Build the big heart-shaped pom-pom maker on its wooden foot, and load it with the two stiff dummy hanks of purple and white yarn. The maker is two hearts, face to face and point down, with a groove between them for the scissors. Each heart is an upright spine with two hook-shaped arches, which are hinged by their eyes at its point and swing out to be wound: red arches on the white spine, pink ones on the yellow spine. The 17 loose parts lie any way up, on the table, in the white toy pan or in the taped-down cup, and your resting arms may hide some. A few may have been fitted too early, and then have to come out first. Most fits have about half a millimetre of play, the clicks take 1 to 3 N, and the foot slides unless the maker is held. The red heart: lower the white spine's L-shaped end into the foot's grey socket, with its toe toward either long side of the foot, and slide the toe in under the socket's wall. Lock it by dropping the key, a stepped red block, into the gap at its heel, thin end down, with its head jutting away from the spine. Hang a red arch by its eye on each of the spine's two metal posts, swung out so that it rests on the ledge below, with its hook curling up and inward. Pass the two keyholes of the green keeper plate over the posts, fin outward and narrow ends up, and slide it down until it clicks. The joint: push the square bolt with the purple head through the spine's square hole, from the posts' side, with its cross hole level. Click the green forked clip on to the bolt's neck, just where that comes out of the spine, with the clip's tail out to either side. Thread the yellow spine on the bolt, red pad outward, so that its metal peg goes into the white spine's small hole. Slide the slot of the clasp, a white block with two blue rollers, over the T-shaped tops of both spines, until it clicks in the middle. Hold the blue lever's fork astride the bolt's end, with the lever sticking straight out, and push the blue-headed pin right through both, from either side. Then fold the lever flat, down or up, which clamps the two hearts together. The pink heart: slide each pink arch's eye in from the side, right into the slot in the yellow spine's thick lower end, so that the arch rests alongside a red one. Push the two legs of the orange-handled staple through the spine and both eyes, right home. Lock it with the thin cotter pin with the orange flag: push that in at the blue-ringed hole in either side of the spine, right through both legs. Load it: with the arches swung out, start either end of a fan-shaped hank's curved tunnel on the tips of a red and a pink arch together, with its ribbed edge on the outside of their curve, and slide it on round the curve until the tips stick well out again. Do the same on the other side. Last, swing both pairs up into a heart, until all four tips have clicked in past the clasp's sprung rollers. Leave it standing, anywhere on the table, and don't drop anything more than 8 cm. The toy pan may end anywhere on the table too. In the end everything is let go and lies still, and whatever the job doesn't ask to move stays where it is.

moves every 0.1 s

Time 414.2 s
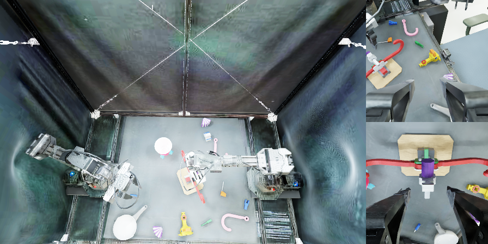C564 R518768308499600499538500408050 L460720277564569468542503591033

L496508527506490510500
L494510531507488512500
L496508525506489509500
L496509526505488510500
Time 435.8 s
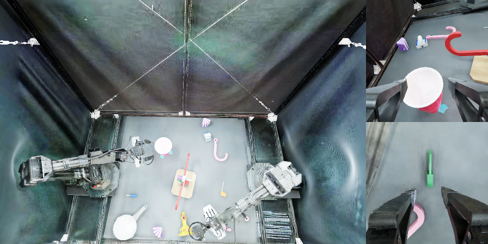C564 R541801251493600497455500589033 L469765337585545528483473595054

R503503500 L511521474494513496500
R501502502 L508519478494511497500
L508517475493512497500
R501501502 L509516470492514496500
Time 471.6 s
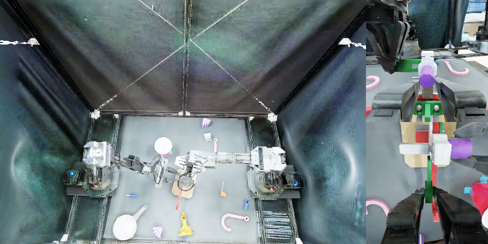C564 R514778315496600499403496525009 L504777302597502476524499597019

R497504497
R499503496
R499503496
R499502497
R499501498
R499502498
R499502498
R498502498
R498503499
R498503499
R498504498
R498504497
R499504497
R499502497
R499502499
R499502499
R499502498
R498502498
R498502498
R499502498
R498502498
R499502498
R499502498
R499502498
R499502498
R499502498
R499502499
R499502499
R499502497
R498502495500500498492
R498501493
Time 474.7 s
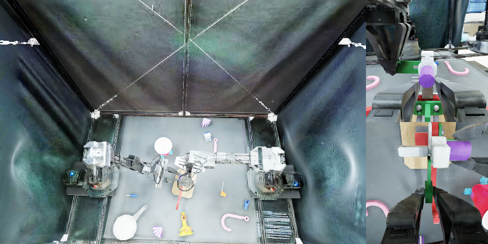C564 R513778315497600499403497525009 L504777302597502476524499597019

R497500490
R497500492
R497501494
R498501496
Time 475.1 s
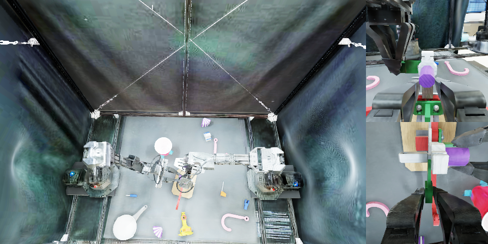C564 R513778313497600499403498525009 L504777302597502476524499597019

R498501495
R499501496
R499501496
R499501496
R499501496
R498501496
R498501496
R499500496
R499501497
R498501497
R499501497
R499501497
R499501497
R499501495499499500492
R499500492498498501492
R498499493
R499499494
R498499494
R498500495
R498500495
R498501494
R499501494
R500501494
R500501494
R501500494
R501500494
R501499494
R500499494
R499498494
R500499494
R500500495
R499499495
R500500495
R499499494
R499499494
R499500495
R500500495
R500500494
R499499495
R499500495
R500500495
R500500495
R500499496
R500499496
R500499496
R500500496
R499499496
R500499496
R500500496
R500499495
R500500496
R499499494501500500492
R499500491502500499492
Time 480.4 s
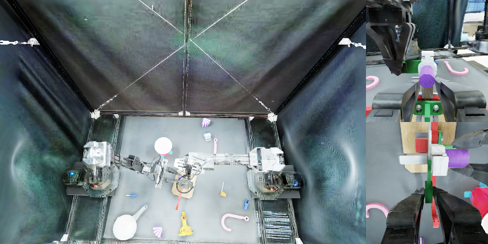C564 R513778313497600498403498525009 L503777302597502476524499597019

R499500491
R499501492
R499501491
R499501492
R499500492
R499501492
R499501492
R499501493
R499501493
R499501493
R499501492
R499501492
R499501493
R500501493
R499501493 L501500502
R500501494
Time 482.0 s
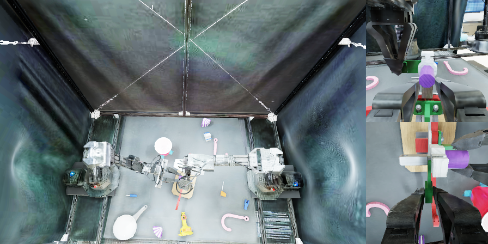C564 R513778312498600500403498525009 L503777302597502475525499597019

R500501494
R499500493
R499500494 L501501502
R500501494
R499501494
R500501494
R500501494 L501501502
R499501495
R499501495 L500502502
R499501495 L500501502
R499500494 L501500502
R498500494500498501492 L501500503
R498500492 L501501502
R498500489 L500501503
R497501487 L500501503
R497501484498498501492 L501500502
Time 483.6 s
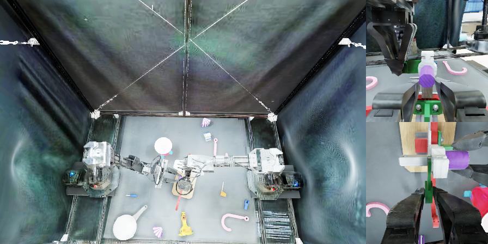C564 R513778311498600501403498525009 L503777301597502475525499597019

R497499486498498501492 L501500504
R497500487498498501492 L501500505
R497499487498498501492 L501500504
R497499487498498501492 L501500505
R497500487498498501492 L501500505
R497500487498498501492 L501500506
R497499488498498501492 L501500505
R497499487498498501492 L501501505
R497500488498498501492 L500502505
R497499488498498501492 L501500505
R497499488498498501492 L501500505
R498499489 L501501505
R498499488 L501501506
R497499489 L501500505
R498499489 L501501505
R498499489 L501501505
R498500489 L501500505
R497499489 L501501506
R498499489 L501501505
R498500490 L501501505
R498500490 L501501506
R498499489 L501500505
R498499490 L501500506
R498500490 L501500506
R498500490 L501501505
R498499490 L501501506
R498498489 L501501506
R499496489 L501501506
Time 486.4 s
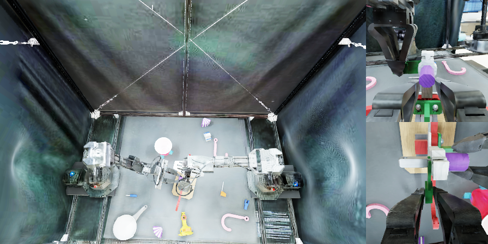C564 R512779310498600500403498525009 L503777300597502474526499597019

R499496488 L501500506
R498497488 L501501506
R498497489 L501500506
R498496489 L501500506
R498496489 L501501506
R498496490 L501500507
R498496490 L501501507
R498496489 L501501507
R498496489 L501501507
R498496490 L501500507
R499497490 L501501507
R499497490 L501500506
R499497490 L501501507
R498496490 L501500507
R498496488 L501501507
R498497487500498500492 L501500507
R498497485 L501501507
R497498484500497500492 L501500507
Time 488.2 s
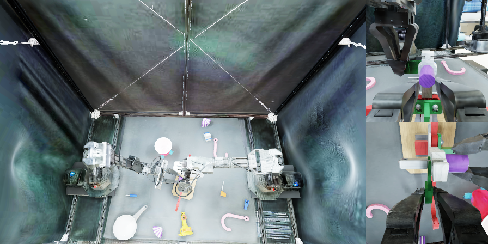C564 R512779310499600501403499526009 L503777300596502474526499596019

R497498485500497500492 L501500507
R497497487 L501500508
R498498487499497501492 L501500507
R497498488499497501492 L501500508
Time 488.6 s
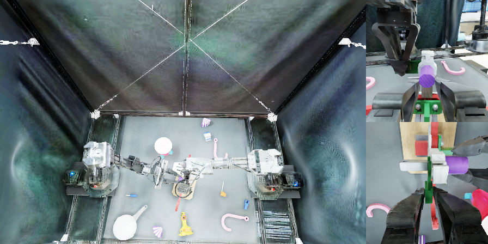C564 R512779309500600502403499525009 L503777300596503474526498596019

R498498488499497501492 L501501508
R498498488499497501492 L501502508
R498498488499497501492 L501501508499497500490
R498498488499497501492 L501500508
R498498488499497501492 L501500508
R498497488499497501492 L501501508
R498498488499497501492 L502500508
R498498488499497501492 L501501508
R498498488499497501492 L501500509500497500490
R498499488500497500492 L501501509499497500490
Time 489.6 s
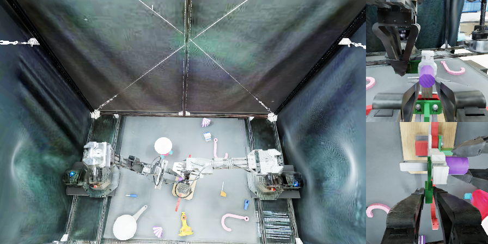C564 R512779309500600502403499525009 L503777300596502474526499596019

R497499488501498500492 L501501508
R497499488 L501500508
R498499489 L501500508
R497498489499497501492 L501500508
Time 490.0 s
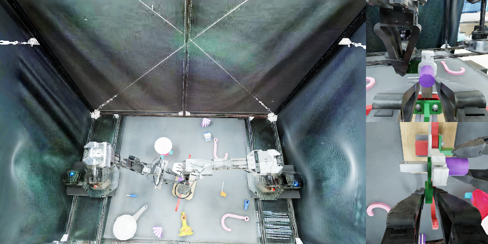C564 R512779308501600503403500525009 L503777300596502474527499596019

R497498489499497501492 L501500508
R498499489 L501500508
R498499489 L501501508499497501490
R497498490 L501501508499497501490
R498499490 L501501508
R498499490 L501501508
R497498490 L502500509
R498499490 L502500509499497500490
R498499490 L501500508
R498499490 L501500508
R497498490 L501500509499497500490
R498498490501498500492 L501500509
R499498490503498499492 L502500509499497500490
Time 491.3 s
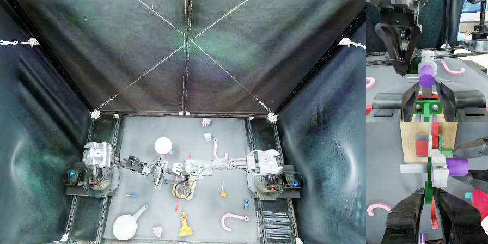C564 R512779308501600504403500526009 L503777300596502474527499596019

R499498490503498500492 L501500509499497500490
R499499490 L501500509
R498499491 L501500509499497500490
R499499492 L502500508
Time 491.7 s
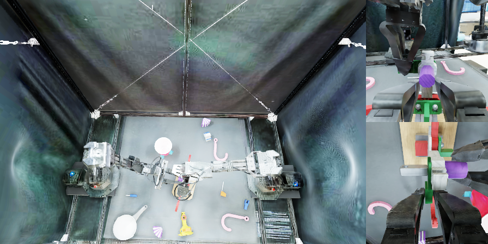C564 R512778307501600507403500526009 L503777300596502474527499596019

R499499493 L501500509499497500490
R499498493 L501500509
R500499493 L501501508
R499498493 L501501509500497501490
R499499493 L501501509500497501490
R499499493 L501500509499497500490
R499498493 L501501509499497500490
R499498493 L502501509499497500490
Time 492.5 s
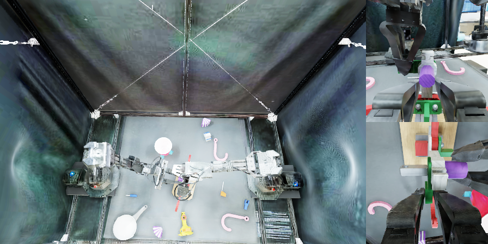C564 R512778307501600507403500526009 L503777300596502474527499596019

R499498493 L501500509
R499498493 L501500509
R500500496500499500492 L501500509499497500490
R501501498 L501500509
R502502499500500500492 L501500509
R502502499500500500520 L501500509499497500490
R502502498500499500520 L501499509
R502501500501500500515 L501500508
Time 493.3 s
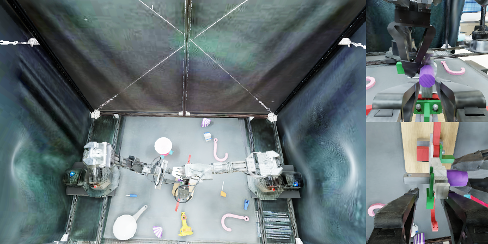C564 R512779305501600506403499524026 L503777300596502474526499596019

R503501507 L501500508
R502501508 L502500509
R502500509 L501501509
R503501509 L501500508
R503502508 L501500508
R502500508 L501500509
R502501509 L502500508
R502500508 L501500508
R502501508 L501500509
R502501508 L501500508
R503502508 L502500509
R502500508 L501500508
R503500508 L501500509
R502501508 L501500508
R502500508 L501500509
R502500508 L501500509
R502501508 L502500508
R502486507 L501500509
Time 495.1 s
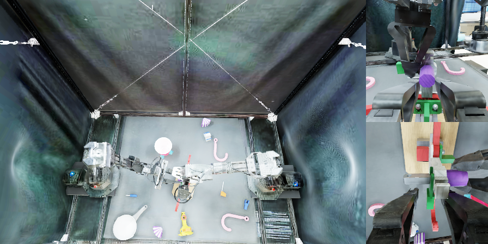C564 R512778305501600507403499525027 L503777300596502474526499597019

R502470505 L501500509
R496452503500505501513 L501500508
R492440500500508503511 L501500507
R491449498501515505507 L501500506
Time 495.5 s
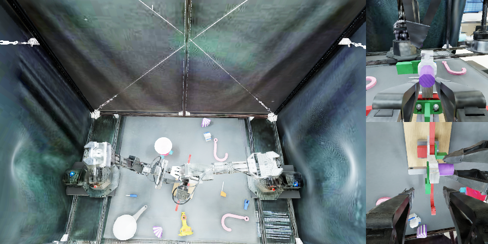C564 R510765302501600506404499530039 L503777301597502475525499597019

R493462498501520505500 L501500506
R494477497500523505500 L501499506
R494482498500523505500 L500500506
R495487497500523505500 L500499506
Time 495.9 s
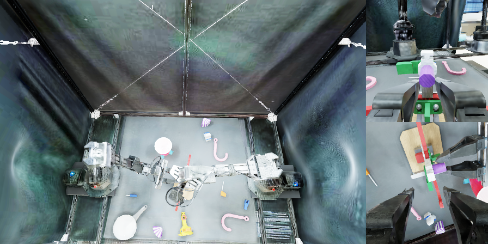C564 R509757297498600506414495550039 L503777301597502475525499597019

R495490497499523505500 L501499506
R495493496499524506500 L501500505
R495494497499524506500 L501500506
R495495497499524506500 L500500506
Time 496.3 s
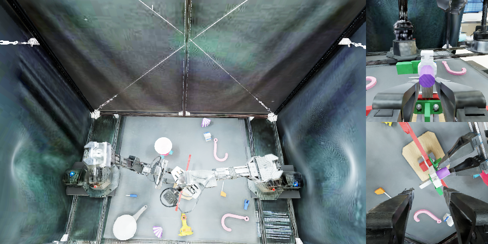C564 R507756291494600505434492575039 L503777301597502475525499597019

R496496497498523505500 L500500506
R496497497498523505500 L501500506
R497498497498523505500 L501500506
R497499496497523505500 L500500506
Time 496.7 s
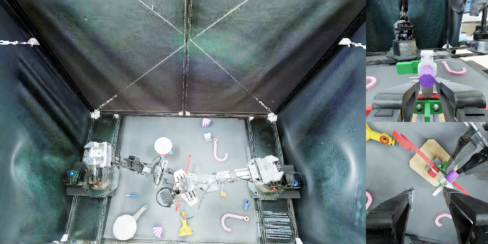C564 R506757285491600503457493590039 L503777301597502475525499597019

R497498496497523506500 L500500506
R497498497497524506500 L501499506
R496497497497524506500 L501499507
R497498496496523505500 L501500506
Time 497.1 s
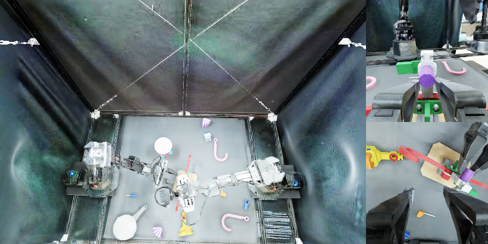C564 R506760279488599501484497599039 L503777301597502475525499597019

R497498496496523506500 L500500506
R497498497496523506500 L500500506
R496498497496523506500 L501499506
R496499497495523505500 L501500506
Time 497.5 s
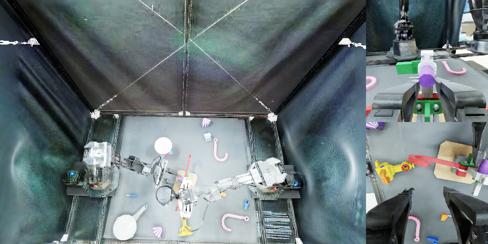C564 R505762273484599499511503599039 L503777301597502475525499597019

R497500497495523505500 L501499507
R497500497495523505500 L500500506
R496500497495523506500 L500500506
R496501497494523505500 L501500506
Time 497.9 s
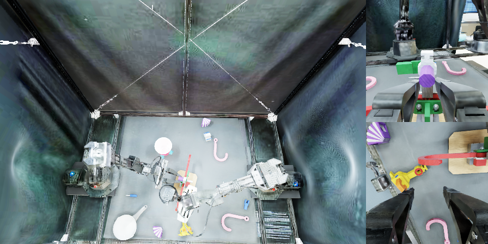C564 R505765267482598496534510593039 L503777301597502475525499597019

R497502497494522505500 L501500506
R497503498494522505500 L501500506
R497503498494522504500 L500500506
R497504497494522504500 L500500506
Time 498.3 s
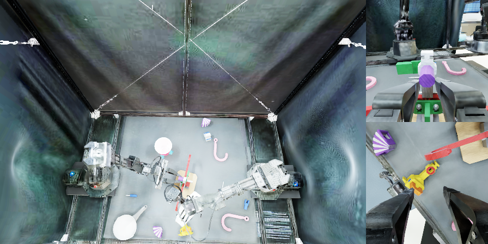C564 R506770261478597493560519578039 L503777301597502475525499597019

R497506497493522504500 L501499505
R498507497493522504500 L501500505
R498507498493522504500 L501500506
R498508499493522503500 L500500506
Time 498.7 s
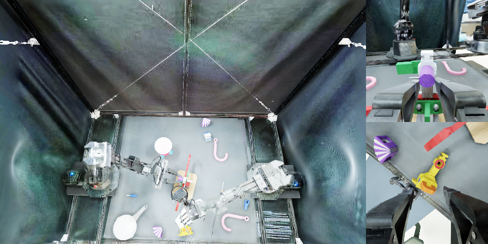C564 R507775256475596490576526559039 L503777301597502475525499597019

R498510498493522503500 L500500506
R499512498492522503500 L501500505
R500515499492521503500 L501499506
R500520500492521502500 L501500506
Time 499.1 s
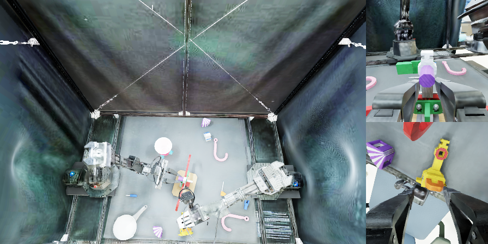C564 R509783250472595486590531531039 L503777301597502475525499597019

R501522500493520502500 L500500506
R499515505496514502500 L500500506
R499515508498508502500 L500500506
R498517511499507501500 L501500506
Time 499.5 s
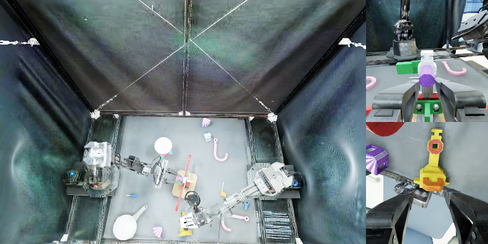C564 R511790247469594484593533514039 L503777301597502475525499597019

R498518513499506501500 L501499506
R498517512500505501500 L501500506
R497512512500504500500 L500500506
R496510512 L500500506
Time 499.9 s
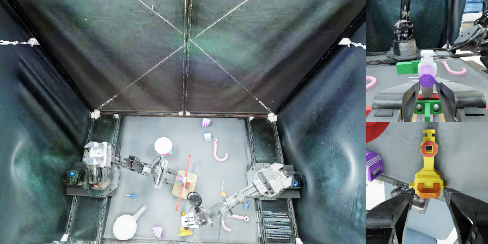C564 R512795247468593483594534510039 L503777301597502475525499597019

R496509513 L501499505
R496511514 L501499505
R495509513 L500500506
R496507513 L501500506
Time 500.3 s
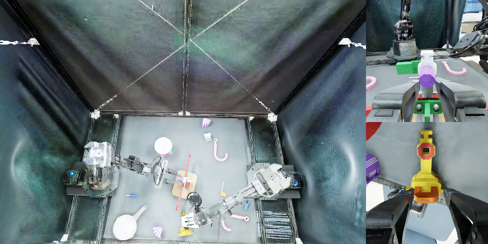C564 R512798247468593483594533509039 L503777301597502475525499597019

R495506513 L501499506
R495507513 L500500505
R495505513 L500500505
R495503513 L501499506
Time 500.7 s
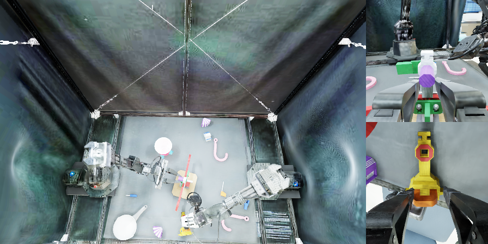C564 R512799247468593483594533509039 L503777301597502475525499597019

R495502514 L501500506
R495501513 L500500506
R495501513 L500500506
R496502514 L501500506
R495500513 L501499505
R495501513 L501499506
R494500513 L500499506
R494500513 L500500506
R495501513 L500500506
R494500513 L501500506
R494500514502502501500 L501500505
R495500513 L500499505
R495501513 L500500506
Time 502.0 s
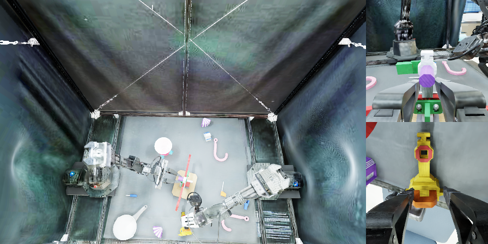C564 R512799247468593483594533509039 L503777301597502475525499597019

R495500513 L501500506
R495501513 L501500505
R494500513 L501499506
R496500511 L500500506
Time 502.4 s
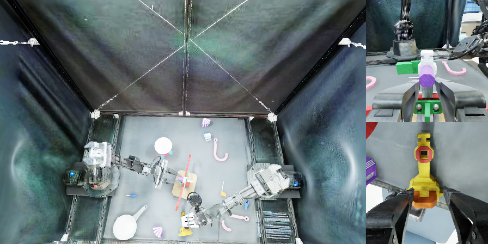C564 R512800247468593484594534510039 L503777301597502475525499597019

R495500511 L500500506
R495500511 L501499505
R495499511 L501500506
R495500511 L501499506
R496500511 L500500505
R496500510 L500500505
R495500511 L501500505
R496500511 L501499506
R495500511 L500500506
R496500511 L500500505
R495500511 L501500506
R495500511 L501499506
R495500511 L500500506
R495500511 L500500506
R495500510 L501500506
R495500511 L501500505
R495500510 L501500505
R496500511 L500500506
R496499509 L500499506
R497500507 L501500506
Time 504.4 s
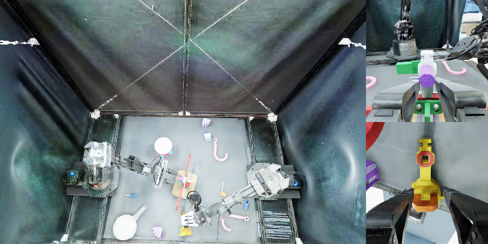C564 R511800249468593485594534509039 L503777301597502475525499597019

R498500504 L501499505
R498499504 L501499505
R493507507501501499500 L500500506
R490512509502500499500 L500500506
R487513511503500499500 L500499506
